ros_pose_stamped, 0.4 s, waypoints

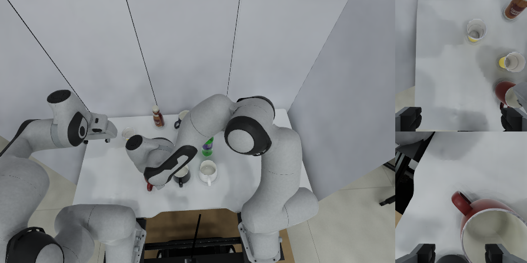R 232 164 116, -9 -8 -99, 86 50 -12, 47. L 324 371 314, 0 1 -100, 2 -100 -1, 78. Camera -151 -41 1105, 53 -1 -85, -6 -100 -2
right_pose: {position: {x: 0.2320, y: 0.1644, z: 0.1157}, orientation: {x: -0.495, y: -0.866, z: 0.058, w: 0.021}}
right_gripper: {position: 0.0471}
left_pose: {position: {x: 0.3242, y: 0.3708, z: 0.3141}, orientation: {x: -1.000, y: -0.008, z: -0.001, w: 0.003}}
left_gripper: {position: 0.0778}

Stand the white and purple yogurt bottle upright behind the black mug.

right_pose: {position: {x: 0.2287, y: 0.1659, z: 0.0789}, orientation: {x: -0.498, y: -0.865, z: 0.053, w: 0.030}}
right_gripper: {position: 0.0484}
left_pose: {position: {x: 0.3241, y: 0.3707, z: 0.3138}, orientation: {x: -1.000, y: -0.008, z: -0.001, w: 0.003}}
left_gripper: {position: 0.0777}
